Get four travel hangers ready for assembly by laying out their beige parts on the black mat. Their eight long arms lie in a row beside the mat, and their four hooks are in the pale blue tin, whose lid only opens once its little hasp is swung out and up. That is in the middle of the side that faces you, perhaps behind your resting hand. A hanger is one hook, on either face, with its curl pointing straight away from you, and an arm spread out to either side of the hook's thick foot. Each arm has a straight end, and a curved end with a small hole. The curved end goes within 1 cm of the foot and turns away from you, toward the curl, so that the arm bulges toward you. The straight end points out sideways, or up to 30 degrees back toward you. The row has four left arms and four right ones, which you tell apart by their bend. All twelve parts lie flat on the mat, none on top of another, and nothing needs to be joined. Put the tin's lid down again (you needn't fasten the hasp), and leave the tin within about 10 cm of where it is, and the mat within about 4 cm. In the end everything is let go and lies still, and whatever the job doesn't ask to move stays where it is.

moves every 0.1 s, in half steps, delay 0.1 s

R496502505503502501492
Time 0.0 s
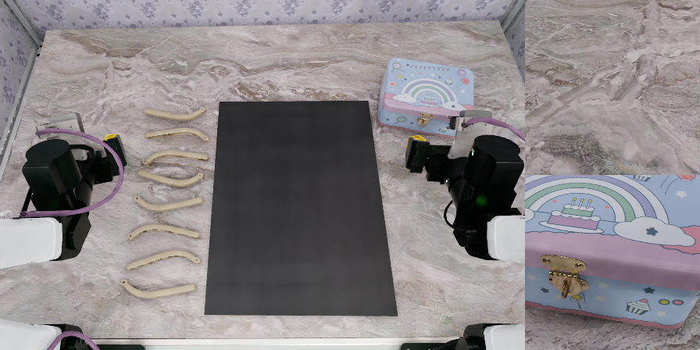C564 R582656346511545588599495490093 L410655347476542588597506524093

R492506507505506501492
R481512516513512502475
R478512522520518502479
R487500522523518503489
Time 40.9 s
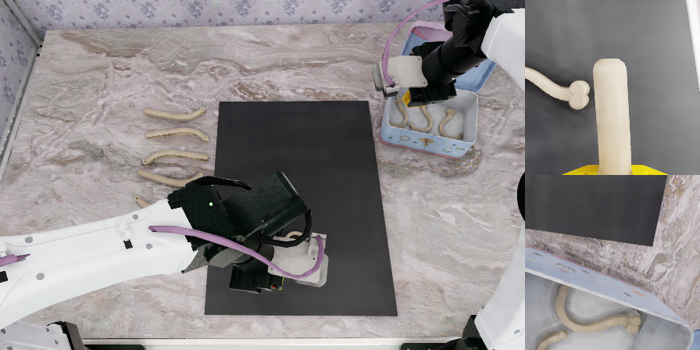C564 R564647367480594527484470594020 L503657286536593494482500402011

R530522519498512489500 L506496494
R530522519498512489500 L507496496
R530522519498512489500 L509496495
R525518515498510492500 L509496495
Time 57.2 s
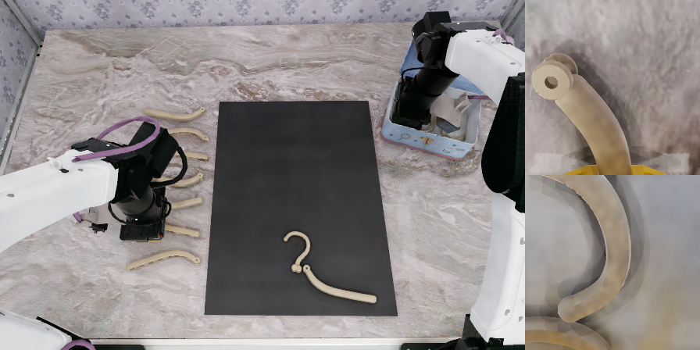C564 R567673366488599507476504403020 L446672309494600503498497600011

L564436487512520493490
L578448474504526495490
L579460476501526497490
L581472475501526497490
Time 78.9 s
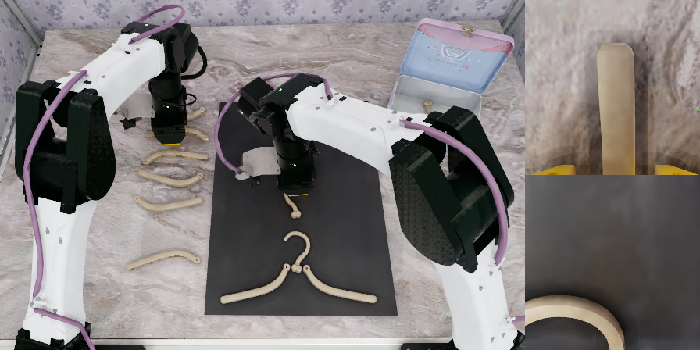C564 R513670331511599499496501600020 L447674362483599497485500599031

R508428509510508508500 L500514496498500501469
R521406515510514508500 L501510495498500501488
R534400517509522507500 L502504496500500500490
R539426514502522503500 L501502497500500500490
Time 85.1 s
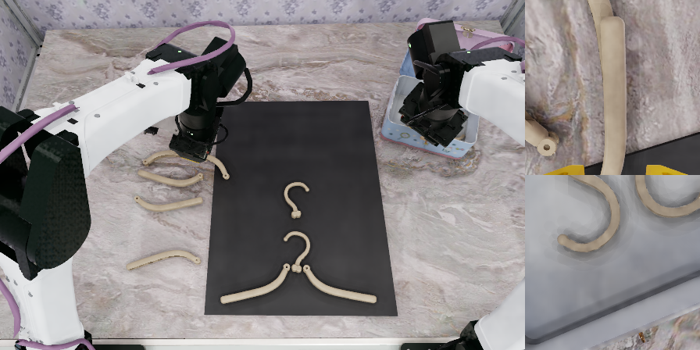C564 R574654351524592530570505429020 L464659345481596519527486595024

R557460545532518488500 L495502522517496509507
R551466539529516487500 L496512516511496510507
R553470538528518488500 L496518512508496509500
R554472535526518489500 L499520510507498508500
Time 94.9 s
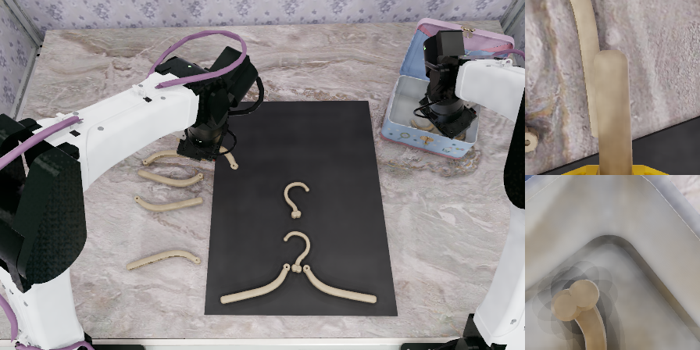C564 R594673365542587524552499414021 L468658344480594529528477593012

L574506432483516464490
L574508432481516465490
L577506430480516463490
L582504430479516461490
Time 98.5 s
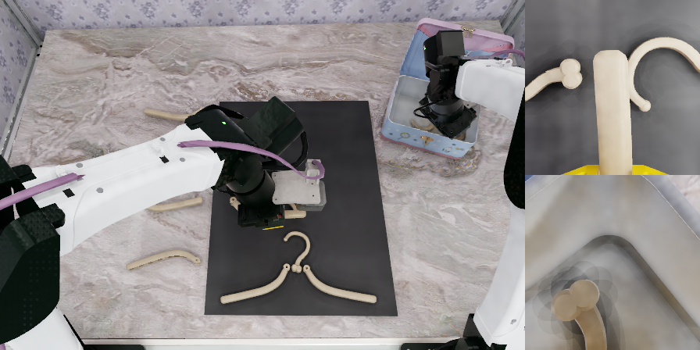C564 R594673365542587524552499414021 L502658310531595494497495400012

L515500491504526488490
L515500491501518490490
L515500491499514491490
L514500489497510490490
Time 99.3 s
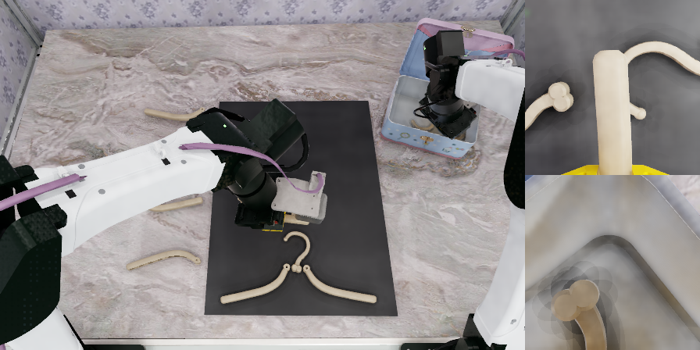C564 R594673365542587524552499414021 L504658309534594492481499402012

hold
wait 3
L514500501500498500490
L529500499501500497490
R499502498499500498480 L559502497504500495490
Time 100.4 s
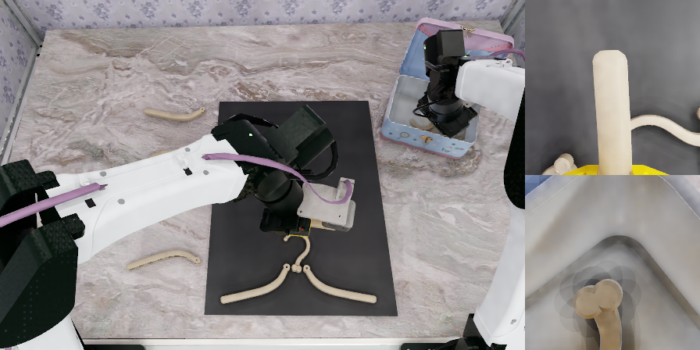C564 R594673366541587526552501415008 L516655306540591493476503403012

R503472501505502497494 L593524514504496495490
R499442503512502497494 L578536514504496500490
R498412504520502498494 L563548516502494503490
R495388508527502498494 L549556515501494506490
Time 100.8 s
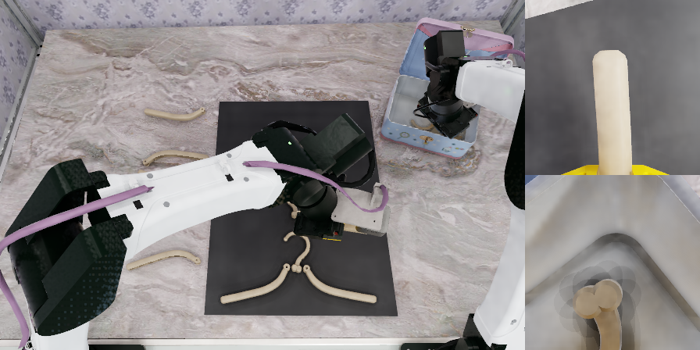C564 R594672365541588526552501415008 L531658304543590492474504404012

R492364514531502498494 L531558516501492509490
R488360514534502498494 L518554517501494509490
R482364509534502498494 L510550517501494509490
R486396504525502499494 L510542520502494508490
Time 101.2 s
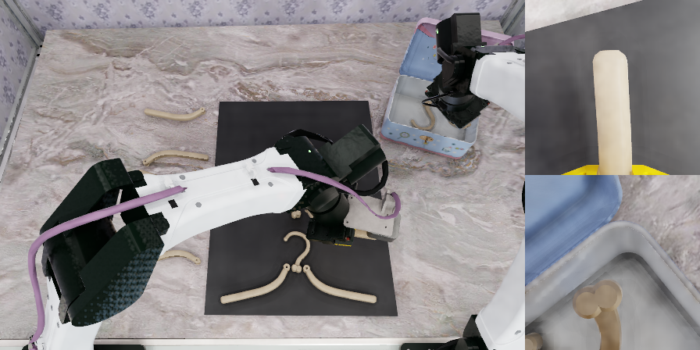C564 R593658366540584536553511416008 L533663304541591491474502403012

R467408496519498505494 L509534518502494508490
R453416491514492512494 L509526518503494505490
R453424491512492512494 L509524518503494505490
R437434489506488517494 L506526517503494505490
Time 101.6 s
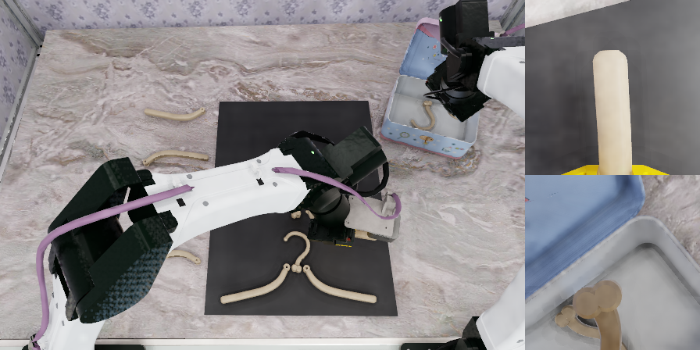C564 R588650365536584541555517418008 L534664304540591490474501403012

R426448486500484523494 L506526517503494505490
R430456488500484523494 L504522514503496505490
R422452491499482526494 L501514509
R416446492499480529494 L501504506
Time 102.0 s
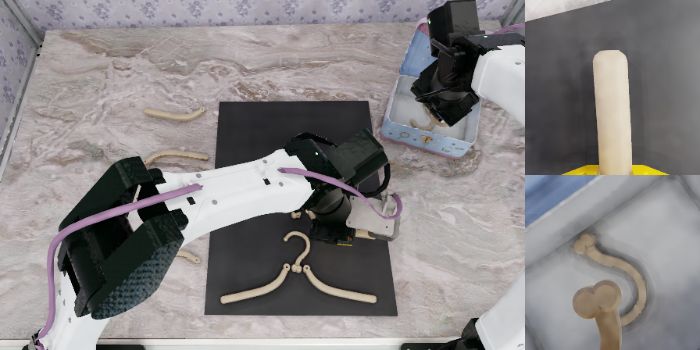C564 R577651360521590537561517423008 L534668306538592492476501403012

R424442497501482525494 L502498503
R418446496499480526494 L500510500498500501490
R415454490495478526494 L497522499498500504490
R423456493496480524494 L495526496496500505490
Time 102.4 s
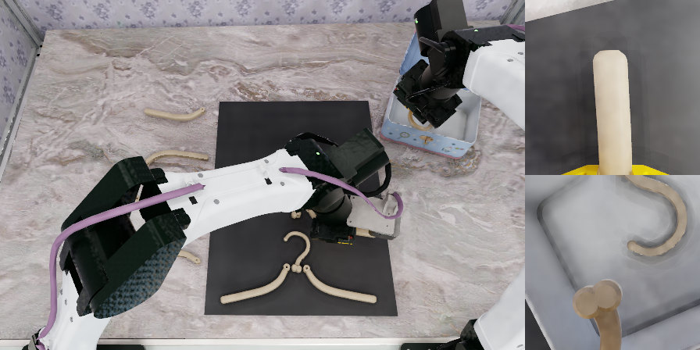C564 R566650358507594533565521427008 L534668306538592493477502403012

R418466491491478524494 L492526495496500505490
R413478487487474524494 L495520496496500505490
R424486490487476522494 L495516496
R419500486483474522494 L493518497
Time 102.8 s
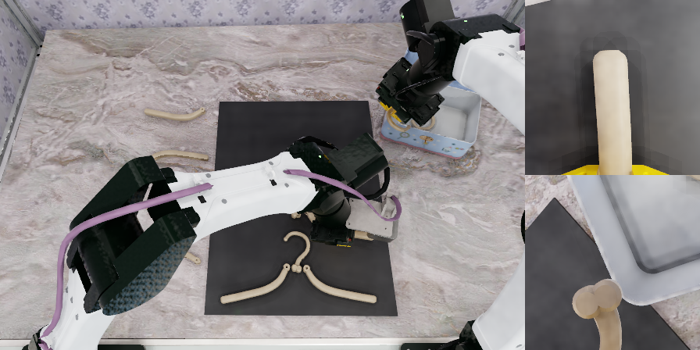C564 R555648356492596528570525433008 L534671306536593492477500403012

R418504484480474521494 L492518495496500505490
R426500489484476519494 L492516495
R419500486482474520494 L495502496498500501521
R417502482479474520494 L499484498501500497521
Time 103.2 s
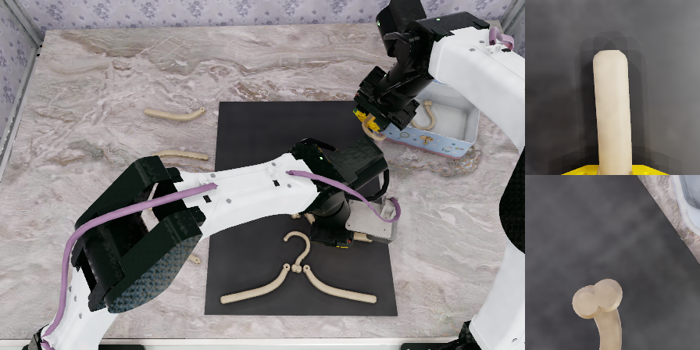C564 R544652353480597515575525439008 L534673306535593491477499403013

R426498486481476519494 L500478500502500496517
R420504480478474518494 L500466500503502493500
R419504474474472518494 L503454501505502492500
R427500479477476516494 L503450501504502491500
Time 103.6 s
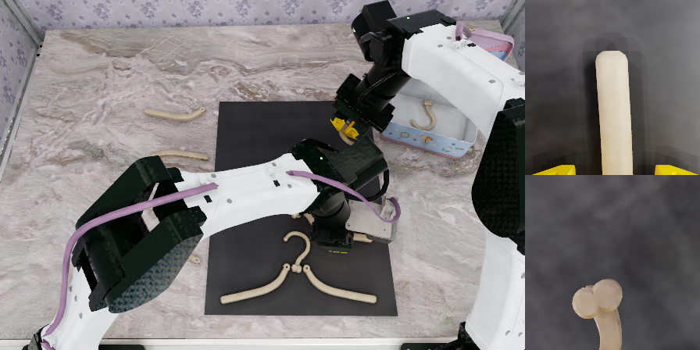C564 R533656351471596501580525445008 L534673306535593491477499403031

R423504474474474515494 L492424507507500489500
R422504467472472515494 L482396513510500485500
R435500474476478514494 L480394514509500483500
R450496472480482510494 L452410517507498489500
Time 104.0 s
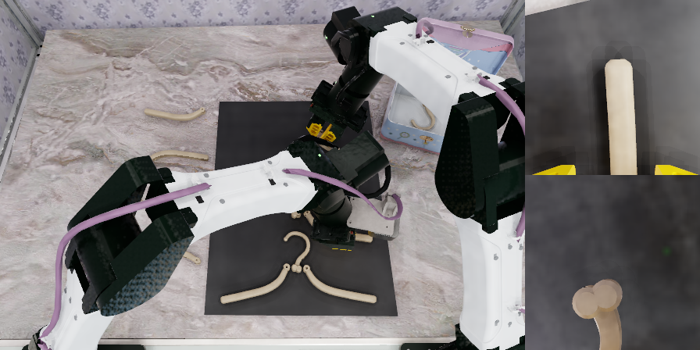C564 R521659349465593486585524453008 L535667307539592494477503403031

R466490474484486508494 L421440520502496499500
R471486483485488507494 L399462519
R476486487500466512494 L393472520498500504500
R485488486512444516494 L392478514499502503500
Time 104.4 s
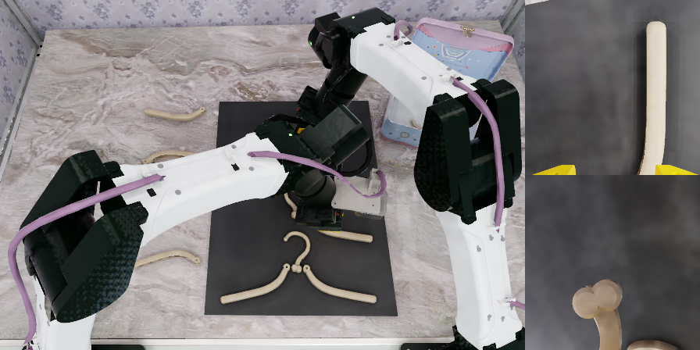C564 R516661347463590477587525457008 L527659313542591499483507402031

R491486485522426522494 L391482509499504503500
R492484491523434519494 L417484501
R491484493526430520494 L422484502499506498500
R491484493528424523494 L419486502501506497500
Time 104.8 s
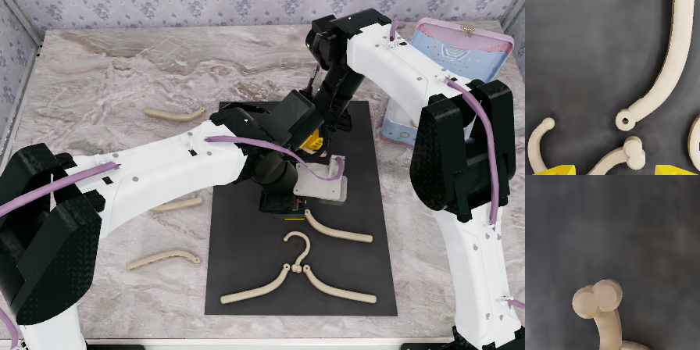C564 R516661346463590475593535490008 L512659319539592501486507401031

R491484493531416524494 L408488506501506497500
R491484493527428521494 L425484508501506495500
R491484496527426521494 L429482510503508493500
R491486496530420522494 L427486507503508493500
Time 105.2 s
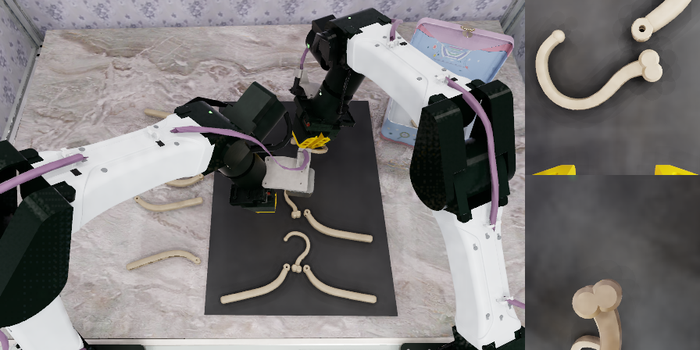C564 R516661346464589474587542524008 L500661322537593502489507401031

R491486496533414524494 L416488508503508493500
R491486493527426521494 L431486506503506493500
R491486493528426520494 L434484507505508492500
R491486493530420522494 L431486506505508492500
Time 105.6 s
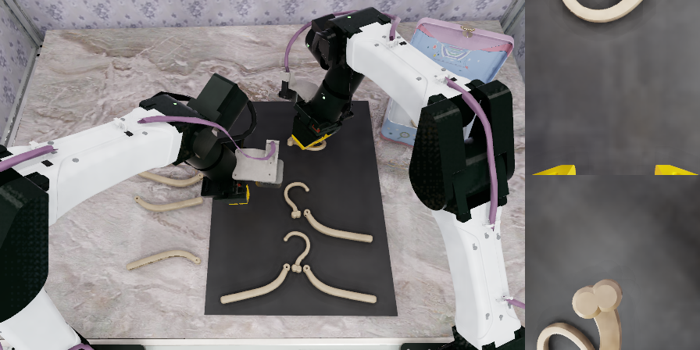C564 R516661346464590474565544562008 L487662327536593504491508401031

R491486493533414524494 L420490506505508492500
R492486495528426520494 L430488505503506493500
R492486495528426520494 L434488502503508493500
R492486495530422522494 L434488502503510493500
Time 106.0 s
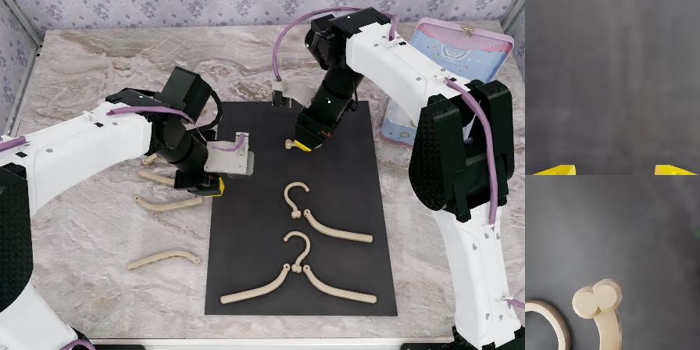C564 R516661346464590474537539584008 L476663331536593506493509401031

R492486495533414524494 L422492502503508493500
R492486495528426520494 L432492496501508495500
R492486495532416523494 L436502490498508497500
R492486495536408525494 L441510487495510496500
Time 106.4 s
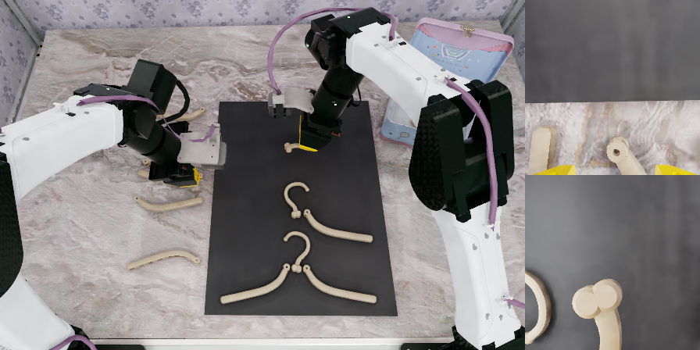C564 R516661346464590474501528596008 L464663337536593510495512401031

R492486495536408525494 L443516483492508495500
R492486495544392530494 L453530477486508497500
R492486495549376536494 L472542465479508496500
R493498492535404528494 L491540459479510496500
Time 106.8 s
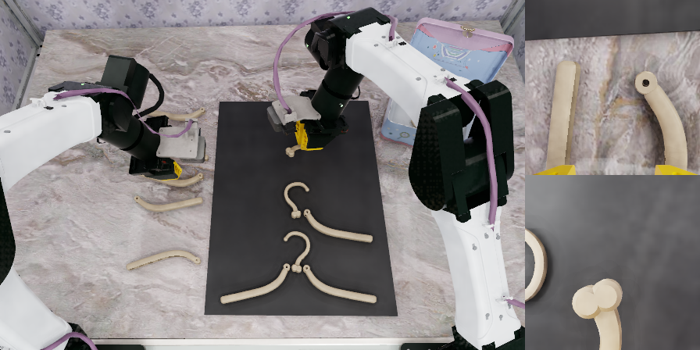C564 R516661347465590474449504586008 L455666340535593510495513401031

R494508490519438516494 L497524460484510496500
R496516489504468507494 L499508463487508494500
R496516489499482503494 L499504463487506494500
R496520489496490500494 L499504463487504494500
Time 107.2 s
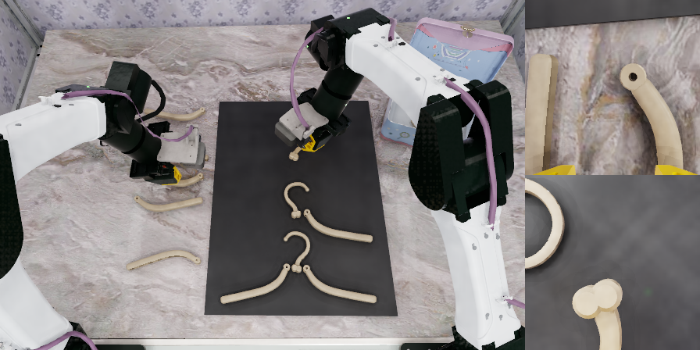C564 R516662346465590474430493571008 L455668339535593508493511401031

R496520489493494500494 L497506464487504494500
R496520489492496498494 L498506466488504496500
R496522489492496498494 L499504471489504497500
R496520489492496498494 L499500479495502499500
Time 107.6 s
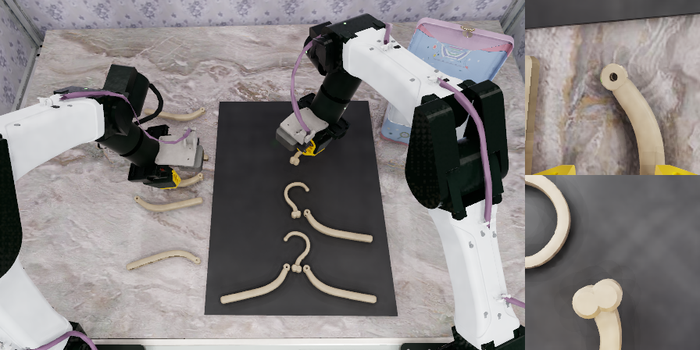C564 R516665346466590471428495569008 L455669337537593504492508401031

R495512491495498499494 L501498490
R495506491 L500498496
R493502492 L499494503
R495500491 L500492504
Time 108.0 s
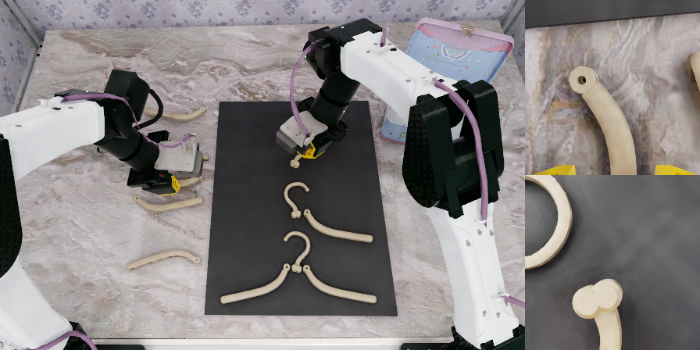C564 R516667346466589470428496569008 L455670334538593501491505400031

R495500491 L500492504
R495500491 L500494504
R495500491 L500494504
R496500493 L500494504
R499498494 L500494504
R501496497 L499498503
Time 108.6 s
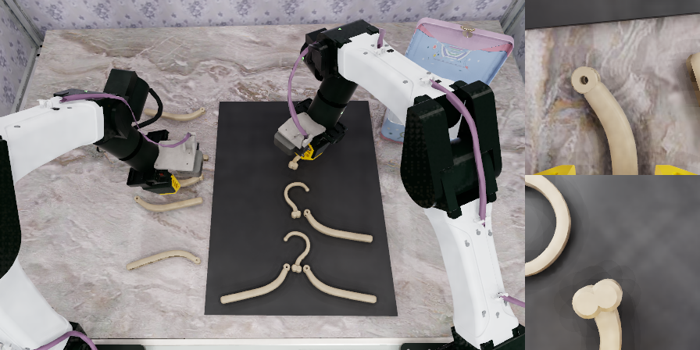C564 R515668345467589470427496569008 L455669335538593502491505401031

R501494497
R502494499
R500494500
R499494503
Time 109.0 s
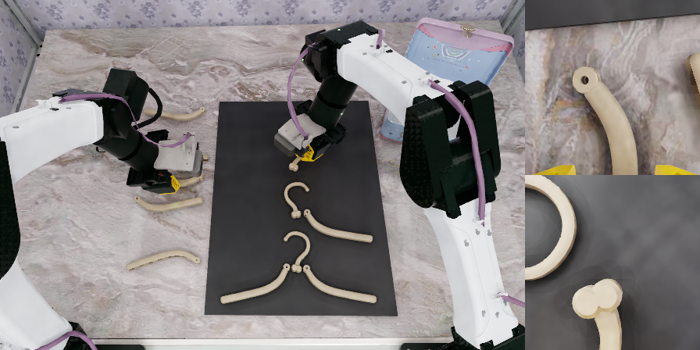C564 R515668344467589468427498569008 L455669335538593502491505401031

R499496503
R499496503
hold
hold
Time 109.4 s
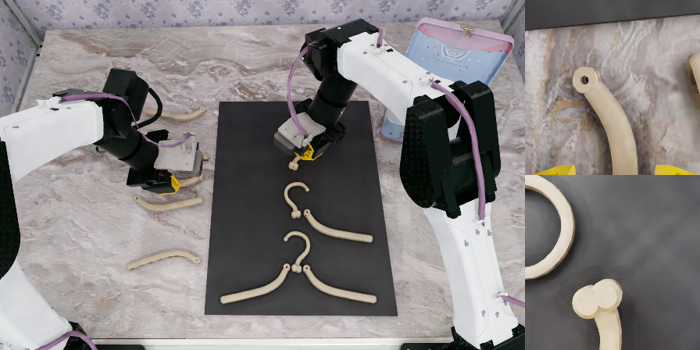C564 R515667344467589469427497569008 L455669335538593502491505401031

hold
R501514497497498499494
R501526495495496499494
R503532493493494500494
R503530493493494500494
R501520495496494500494 L499512498496500500500
R502514496 L499526494492500502500
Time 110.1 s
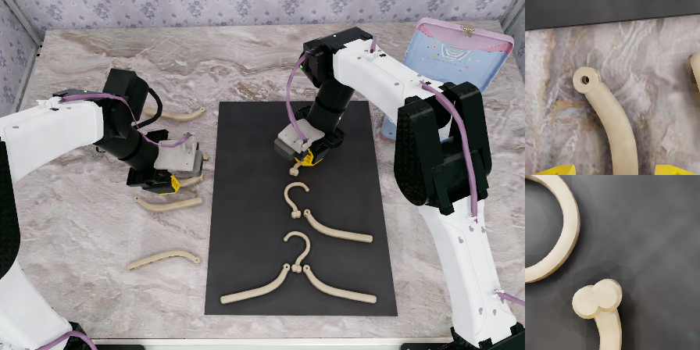C564 R516672343469588465426501568008 L455669335538593502491506401031

R500494500501496502514 L498532492488500503500
R499482503505498504514 L497538490488500503500
R499468505509498504511 L497542488485500502500
R498456508512498504500 L497544488483500503500
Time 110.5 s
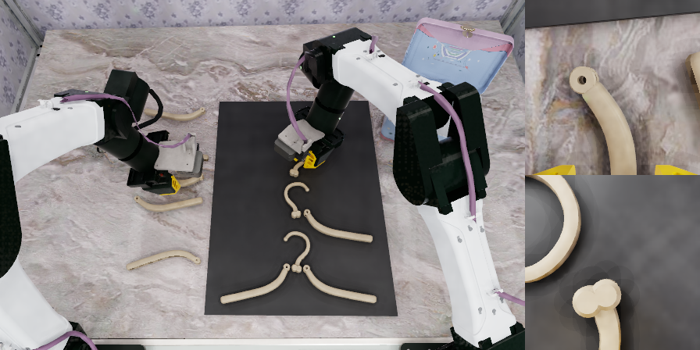C564 R516672343469588464426501567020 L455670334537593500491504400031

R506428513516504507500 L497542488485500502500
R516400519520510509500 L497540488486500504500
R520384521522512510500 L498536489488500503500
R538382521520522506500 L498528492489500502469
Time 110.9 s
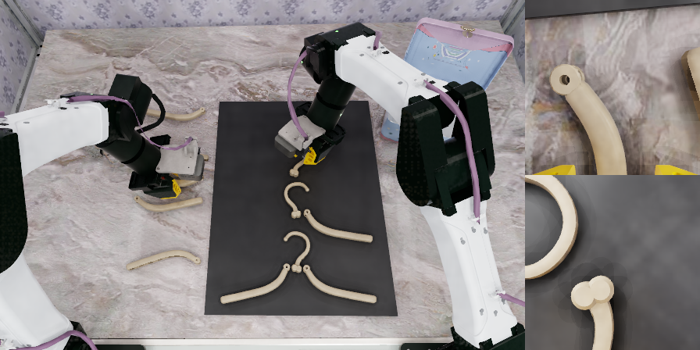C564 R515667345467589468426497567020 L455673333537593498491501400031

R555398518515532502500 L499522494492500502469
R556422511509532499500 L498518497494500501488
R563444516513538494500 L499512498496500500489
R569460522517544490500 L500508500497500502489
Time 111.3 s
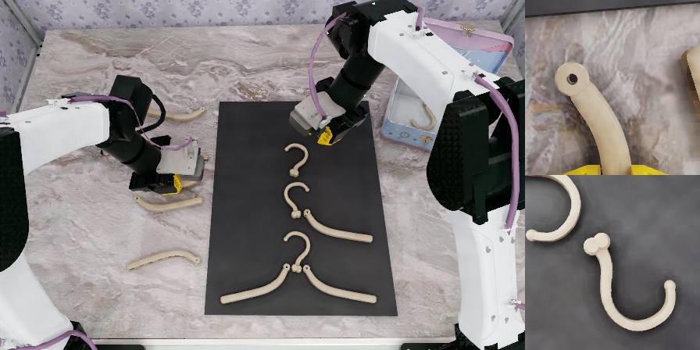C564 R522654348462590478436491576020 L455673333537593497491501400012

R580470529521550485500 L499496503500500500489
R586470546531554481500 L501482506504500500490
R591472555533556478500 L516460504511496498490
R592474557534556475500 L531436500515492498490
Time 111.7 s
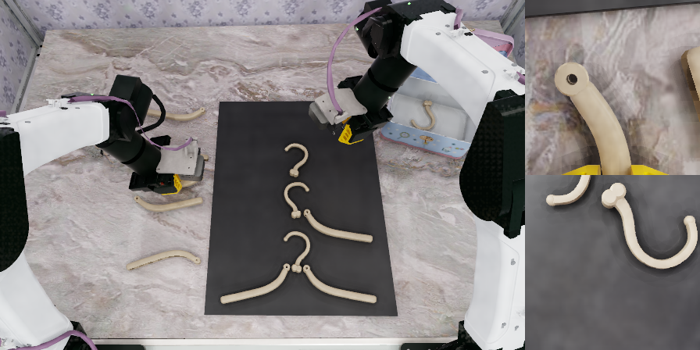C564 R535652348464593489456493590020 L455672334537593499492502400012

R586476558532552476500 L552438485512484497490
R581476554529550475500 L571456471503478498490
R574476549528544476500 L572480464497474499490
R573474545526542477500 L572494464495468499490
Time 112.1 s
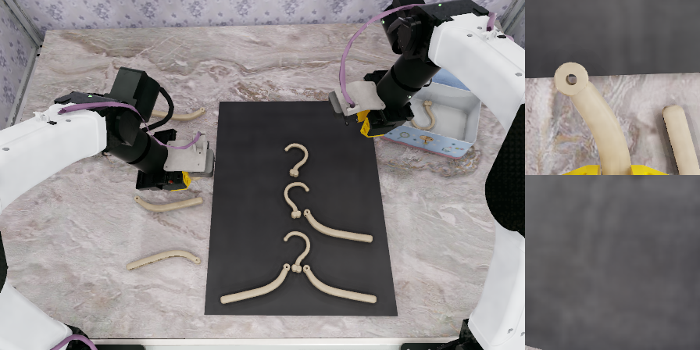C564 R544652352472596501474492596020 L463663330539592506497508400012

R574472542526540477500 L570496469495464496490
R576470541526542477500 L575492474497464495490
R579470541525542476500 L580490478500462493490
R579470541524542474500 L582492477500462493490
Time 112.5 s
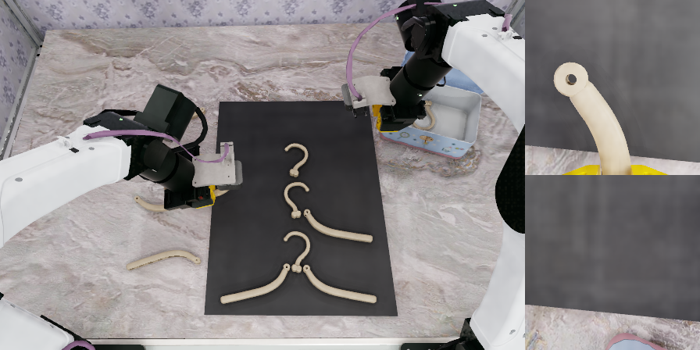C564 R552653355481598507490491599020 L474662322539592507509504400012

R579468541524540474500 L580492478501462490490
R580466540524542474500 L582492481503460489490
R580464543524542474500 L581490484503460489490
R578464544524540474500 L578488486505462490490
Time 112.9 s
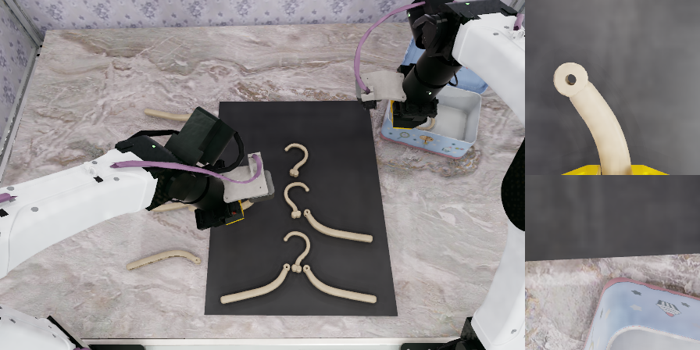C564 R561653357491599510506490599020 L486662315540591511522502403012

R562462542523532477500 L559488497507468491490
R561464543522530478500 L547498500506472494490
R560470541520528479500 L539506502504474495490
R559476537518528480500 L539510500503478498490
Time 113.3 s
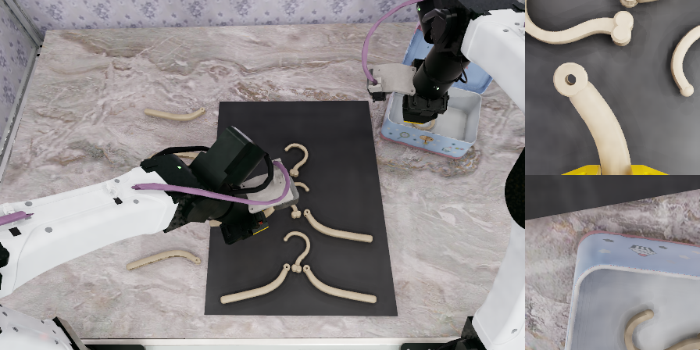C564 R567651360500599514518486597020 L495662311541590516534501406012

R558486530514526480500 L537516499502482499490
R551490527512522481500 L531520500501484502490
R543490525510518482500 L523520507501488502490
R539492523510516485500 L518522510501490502490
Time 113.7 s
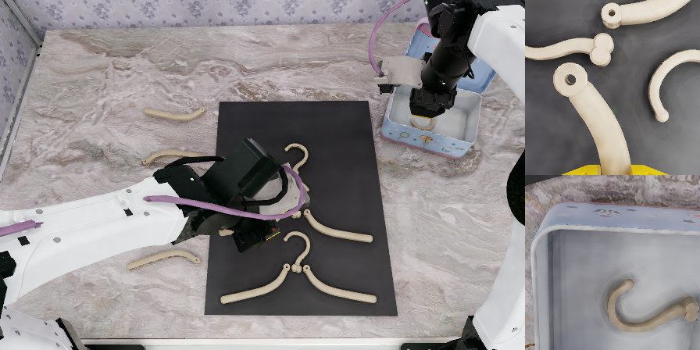C564 R571650361505599516526483595020 L499662308540590517540500408011

R537492522510514485500 L517522513502492503490
R538494521510514485500 L516526511502494503490
R538496521510514485500 L517530509500496504490
R537494522511514487500 L517526509
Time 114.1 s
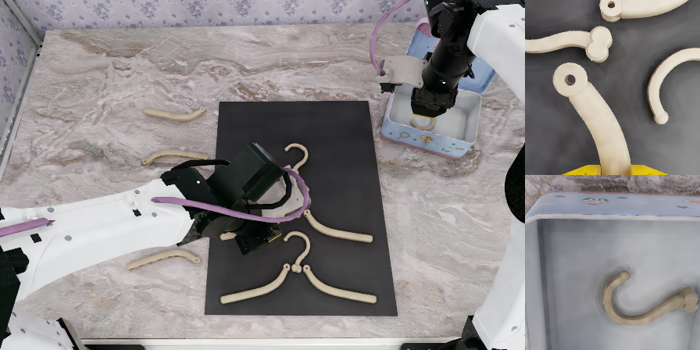C564 R573651362508598515529483594020 L499664308539591517543499410011

R534492522511512487500 L516520511
R531488521512510488500 L516514511
R530488522512508488500 L516512511
R527486521512508488500 L514514512
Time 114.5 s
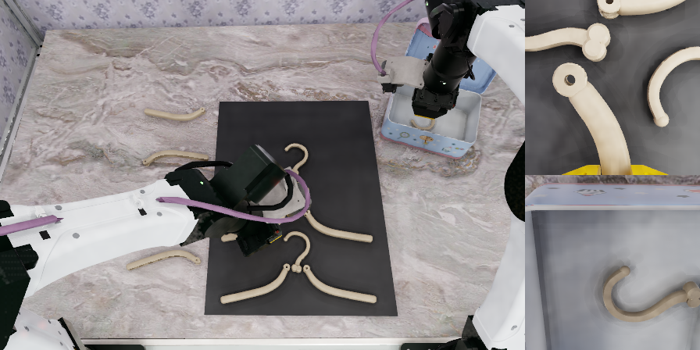C564 R574651362509599515531483594020 L499665308538591516543498410011

R527488521512508488500 L513514511
R522488522512506488500 L513508511
R516490519509504492500 L512500509
R509492515509502495500 L511494510
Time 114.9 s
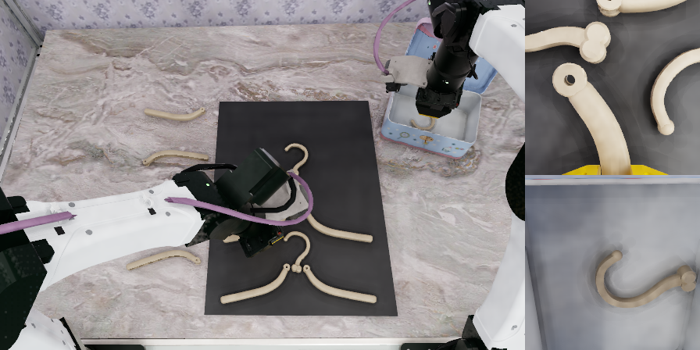C564 R577651362513598515532481593020 L500668308537592517543499410011

R504494511506500499500 L507492508
R501496506 L505494504
hold
hold
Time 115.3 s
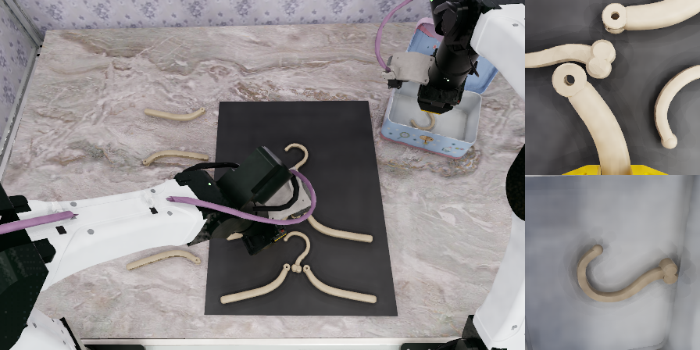C564 R578650364515597518533478592020 L501667309538591518544500410011

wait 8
R497498499506544510500 L495514496496498505490
R497498499512588521500 L492528495492494507490
R497498499519626528500 L491534493491492508490
R497498499522646533500 L489532493490490506490
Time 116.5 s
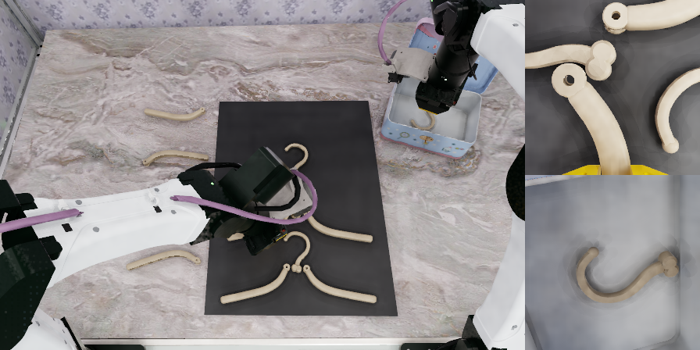C564 R578650364515597518552477582020 L501669309536592517545499411011

R497498499523656535500 L491524493491494505490
R497498499524662537500 L491520493494496506490
R497498499524664537500 L495504496498498501521
R497498499524664537500 L498488501501498497521
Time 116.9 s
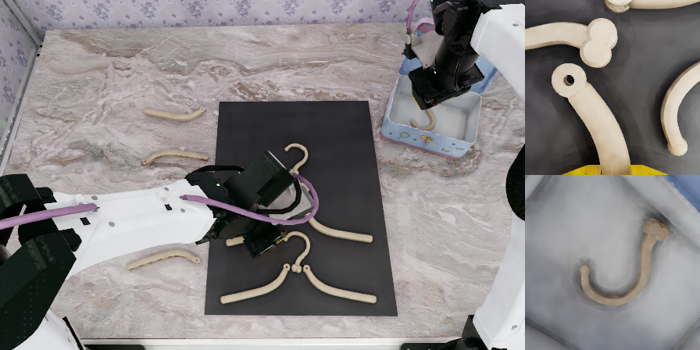C564 R578650364514597518595481524020 L500672309534593515547497412013

R497498499524664537500 L501472502506498494517
R500498500525666538500 L503458505507500491500
R500498500525666538500 L501430506511502487500
R499498498525666538500 L498406508515504482500
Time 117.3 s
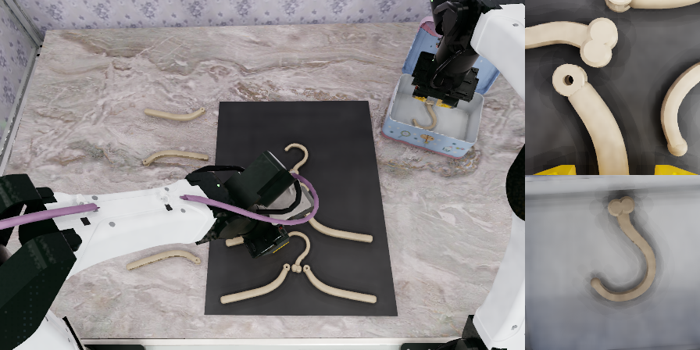C564 R577650364514597519586497449020 L500671309534593516548497412031

R497498499525666538500 L468408498509510492500
R496498500525666538500 L436428487501518506500
R498502501519628528500 L407466477494526525500
R502504503512590521500 L393490469488530535500
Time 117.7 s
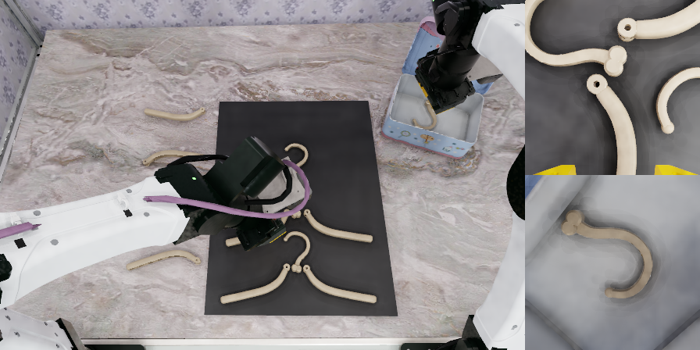C564 R577650364514597519525515405020 L498659310539590521545501411031

R502504503507552512500 L416498464488528531500
R510510508506546510500 L415502463489530532500
R514516512504548511500 L411502465493532535500
R512516512503538510500 L426498474498524527500
